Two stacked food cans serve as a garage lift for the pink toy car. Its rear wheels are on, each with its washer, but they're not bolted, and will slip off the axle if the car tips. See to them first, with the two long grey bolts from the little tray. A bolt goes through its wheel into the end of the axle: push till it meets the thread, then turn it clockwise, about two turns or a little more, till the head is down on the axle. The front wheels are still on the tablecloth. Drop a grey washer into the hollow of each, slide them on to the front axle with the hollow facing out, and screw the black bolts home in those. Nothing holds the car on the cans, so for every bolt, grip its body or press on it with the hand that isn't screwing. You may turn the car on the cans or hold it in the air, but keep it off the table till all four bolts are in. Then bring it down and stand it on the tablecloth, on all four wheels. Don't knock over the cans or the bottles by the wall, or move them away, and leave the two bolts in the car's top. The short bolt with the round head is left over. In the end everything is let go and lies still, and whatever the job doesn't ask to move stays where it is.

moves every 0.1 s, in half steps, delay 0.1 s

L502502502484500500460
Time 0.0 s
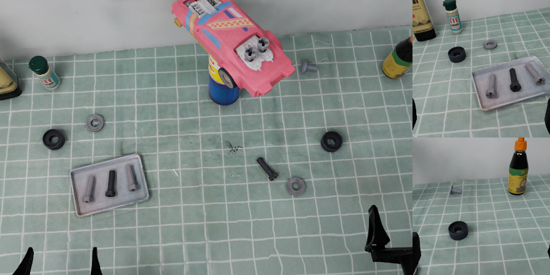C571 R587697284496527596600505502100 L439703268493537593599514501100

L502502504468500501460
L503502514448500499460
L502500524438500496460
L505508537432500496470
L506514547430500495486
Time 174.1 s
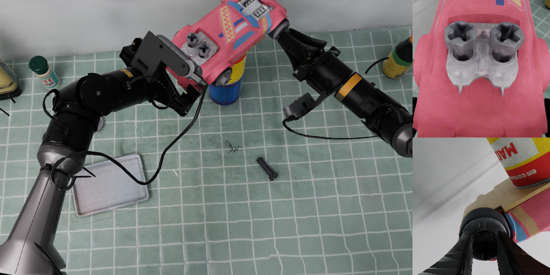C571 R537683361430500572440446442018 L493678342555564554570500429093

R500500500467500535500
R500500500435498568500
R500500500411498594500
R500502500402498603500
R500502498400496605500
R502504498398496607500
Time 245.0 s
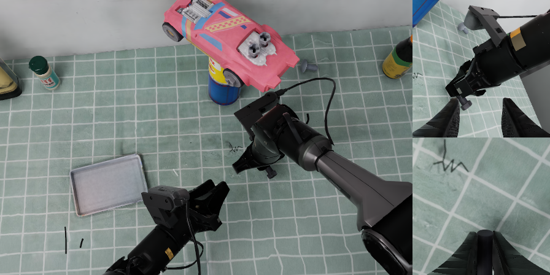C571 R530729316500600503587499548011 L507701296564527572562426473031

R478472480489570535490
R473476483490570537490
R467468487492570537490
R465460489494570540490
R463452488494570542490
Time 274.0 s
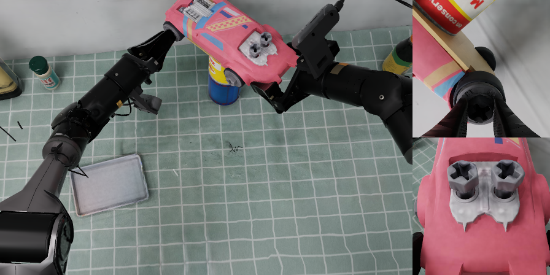C571 R530677343443565551566500575093 L485682361567499575441561553019

L500500498532498539500
L500500498509498511523
L500500498500500504523
L500500498498500502513
hold
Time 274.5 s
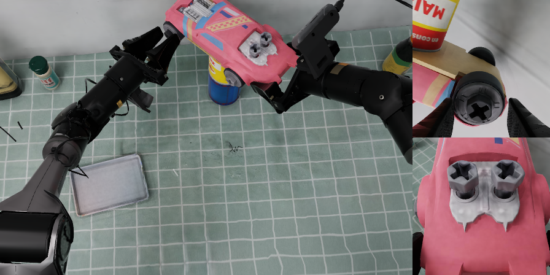C571 R530677343443565551566500575093 L485682362566500575432542560041

L502498496
L502496496
L502496496
hold
hold
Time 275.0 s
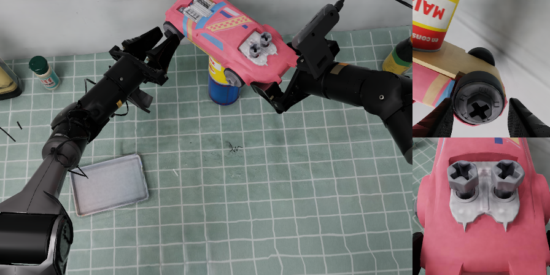C571 R530677343443565551566500575093 L485682361566501575432542560041

hold
hold
L500500500471500465500
L500500500442500432500
L500500500418502406500
L502498500409502397500
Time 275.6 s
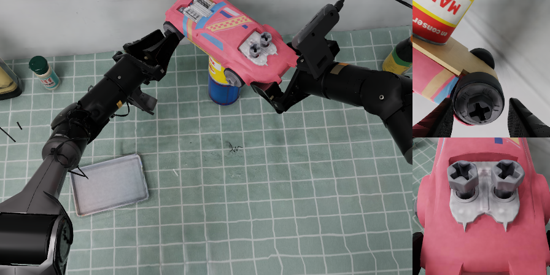C571 R530677343443565551566500575093 L485682361566501575443566549041

L500496500408502393500
L500496500410502393500
L500494502410502393500
L500494502410502393500
L500494502410504391500
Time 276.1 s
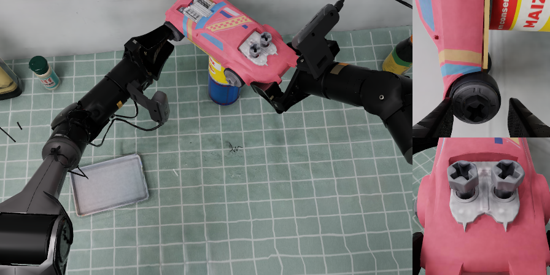C571 R530677343443565551566500575093 L485683361565502576507599491041

L500492502410502391500
L498492502410502391500
L498494504410502391500
L498494504410502389500
L495494506408502389500
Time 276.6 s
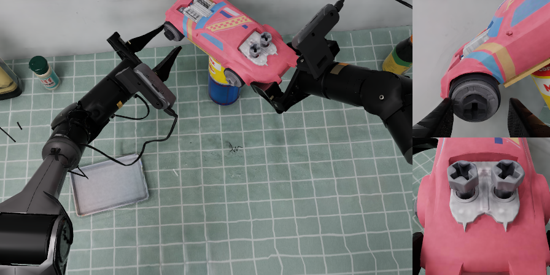C571 R530677343443565551566500575093 L486682361566503575566546441041

L495496506408502389500
L495498506408500389500
L495498506408500391500
L495500506408500391500
L498504504437502426500
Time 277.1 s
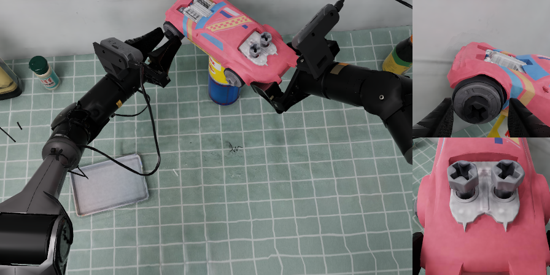C571 R530677343443565551566500575093 L485681361566502575567451443041

L499506506468500459500
L499506506489500485495
L500506504499500494495
L500508504498500496495
L500506504500500498495
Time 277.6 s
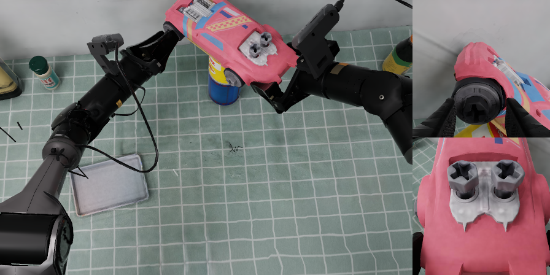C571 R530677343443565551566500575093 L485681361566502575552426456036

L500504504500500498495
L500500502502500498495
L500496502502500498495
L500496500502500500495
L500496500502500500495
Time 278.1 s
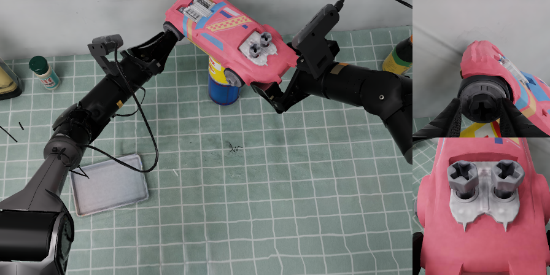C571 R530677343443565551566500575093 L485683361566501575551425457027

L500498500502500500495
L500498500502500500495
L500498500500500502495
L500500500500500502495
L500500500500500502495
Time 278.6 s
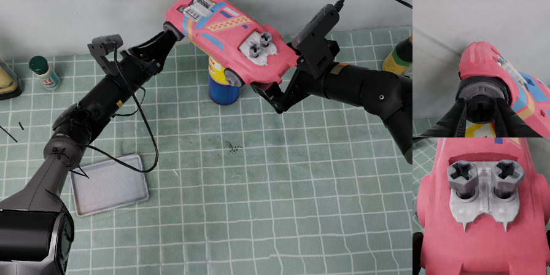C571 R530677343443565551566500575093 L485682361566501575550425457020

L500500500500500500495
L500500500529500535508
L500500500558498568500
L500500500582498594500
L500500500591498603500
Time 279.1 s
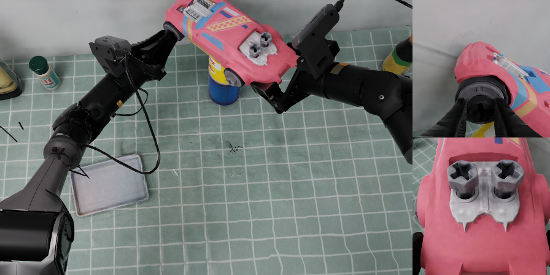C571 R530677343443565551566500575093 L485682362565501576564446445020

L500500500593498605500
L500500500593498605500
L500500500593498605500
L500500500593498605500
L498502498591498605500
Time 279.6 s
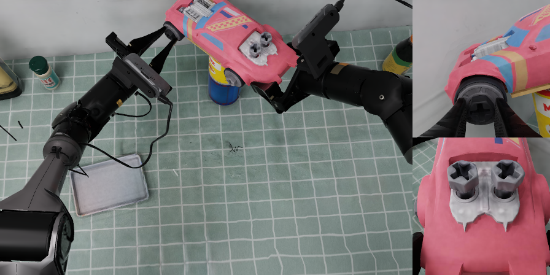C571 R530677343443565551566500575093 L486682362565500576570539440020

L498502498591498605500
L498502498591498605500
L498502498591498605500
L500502498591498605500
L500502498590496607500
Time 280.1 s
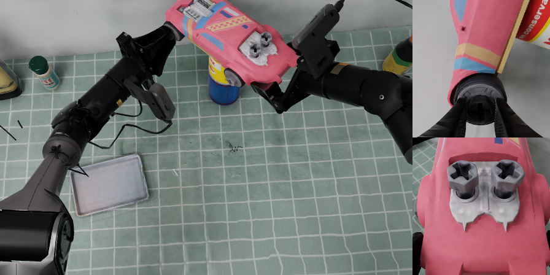C571 R530677343443565551566500575093 L486682362566499575516598488020

L498502498561498574500
L498502498530498539500
L498502498509498513500
hold
hold
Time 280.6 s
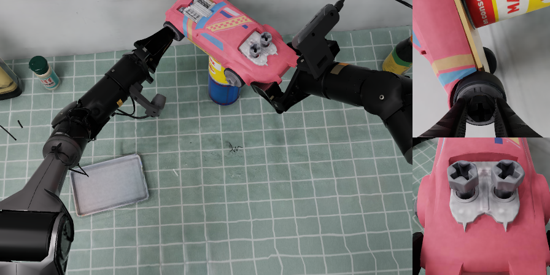C571 R530677343443565551566500575093 L486682362566499575477595522020

hold
hold
hold
hold
hold
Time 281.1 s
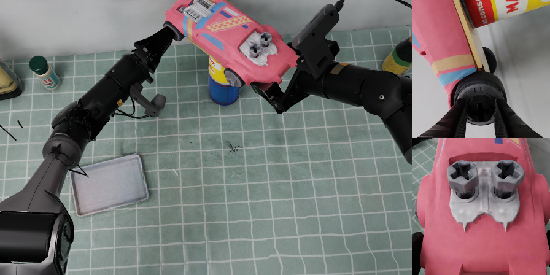C571 R530677343443565551566500575093 L486682362566499575477595521020

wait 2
L500502500529500535500
L500502500560498570500
L500502500585498598500
L500502500594498609500
L500502500567498577500
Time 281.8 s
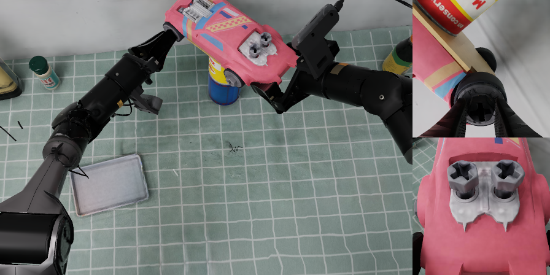C571 R530677343443565550566500575093 L486682361566500575447570547020

L500502500536498542500
L500500502513500513522
L500500502504500504522
L500500502502500502512
hold
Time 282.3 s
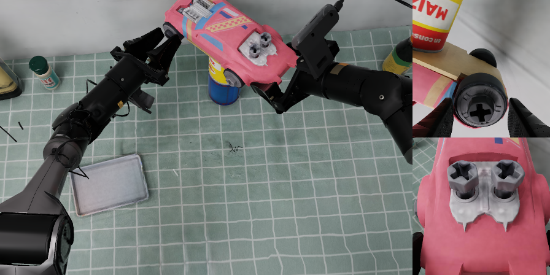C571 R530677343443565550566500575093 L486682361566500575433544560041

hold
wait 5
L500498502471500467500
L500498500442502432500
L500498500416502406500
L500498500409504395500
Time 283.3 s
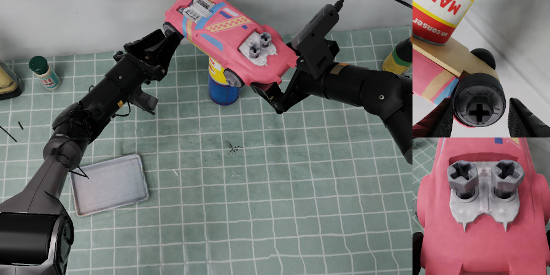C571 R530677343443565550566500575093 L486682361566501575447572546041

L500498500408504393500
L500498500408502393500
L502498500406504391500
L502498500406504391500
L500498500406504391500
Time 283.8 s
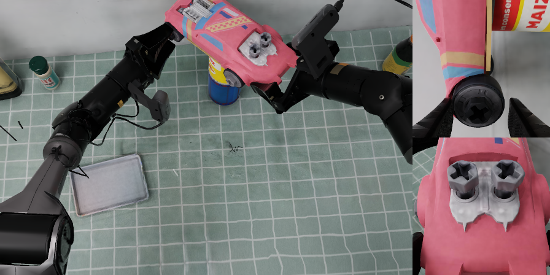C571 R530677343443565550566500575093 L486682361566501576514598486041

L500498498406504391500
L500498500406504389500
L500498500408504389500
L498498500408502389500
L498498502406502389500
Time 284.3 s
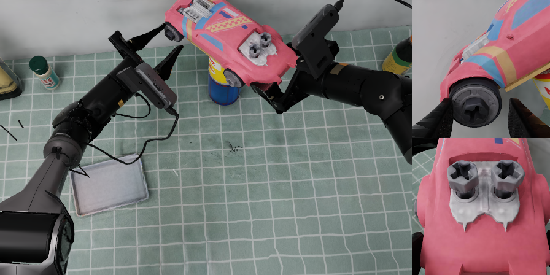C571 R530677343443565550566500575093 L486682361566502575566547441041

L496498502406502389500
L498498500406502389500
L498498502435502424500
L500500502464500456500
L498500502488500483495
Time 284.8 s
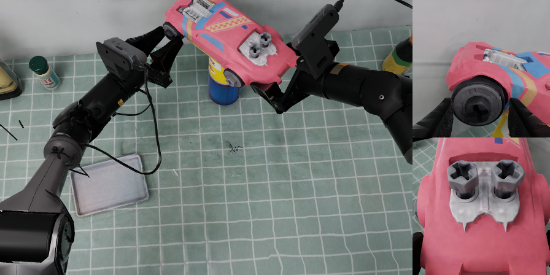C571 R530677343443565550566500575093 L486682361566502575570463439041

L498500502497500492495
L496502502499500494495
L498502502498500496495
L500500502500500496495
L500498500500500496495
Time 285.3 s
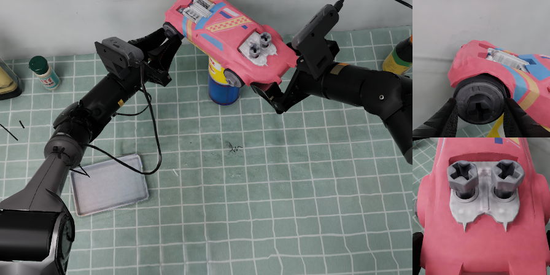C571 R530677343443565550566500575093 L486682362566502575569458441033

L500496500500500498495
L500498500500500500495
L500500500500500500495
L500498500500500500495
L500498500500500500495
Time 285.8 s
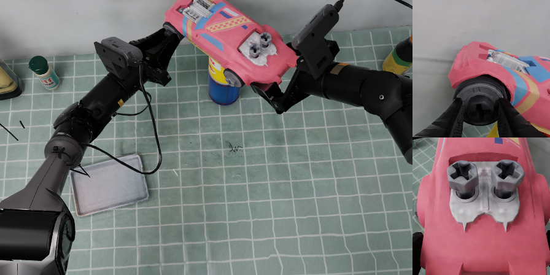C571 R530677343443565550566500575093 L486682362566501575568457441024

L500498500500500500495
L500498500500500500495
L500500500500500500495
L500500500500500500495
L500500500502500500495
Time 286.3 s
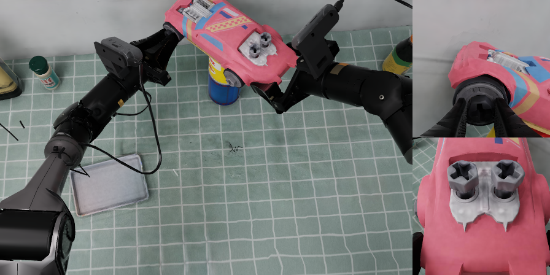C571 R530677343443565550566500575093 L486682362566501575568457441020

L500500500531500535508
L500500500560498568500
L500500500584498594500
L500500500591498603500
L500498498593498605500
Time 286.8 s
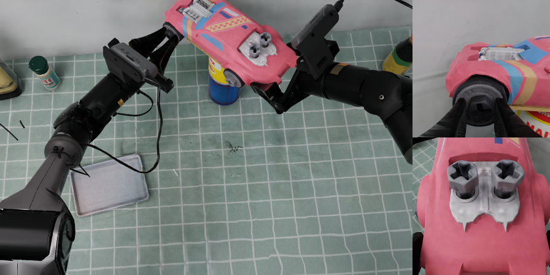C571 R530677343443565550566500575093 L486682362565500576575510435020

L502500498593498605500
L502500498592500607500
L502498498592500607500
L502500496592498607500
L502500496592498607500
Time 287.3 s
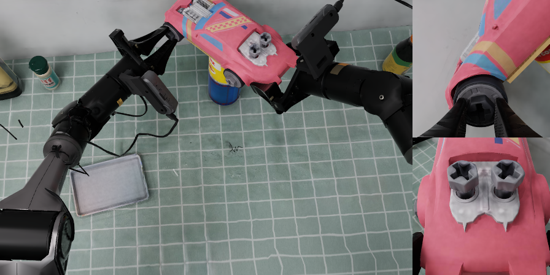C571 R530677343443565550566500575093 L486682362566499575543583463020

L502500498592498607500
L500502496592498607500
L500502496563498574500
L500502496532498543500
L500504496510498517500
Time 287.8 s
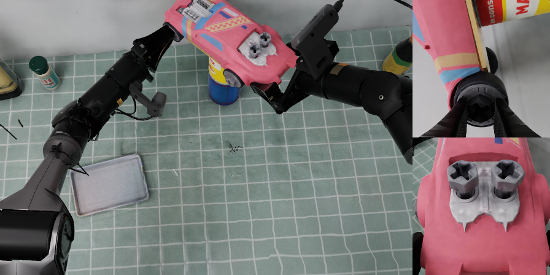C571 R530677343443565550566500575093 L486682362566498575483597518019

L500504496503500510500
L500504496501500508500
L500504496499500506500
L500504498
L500504498
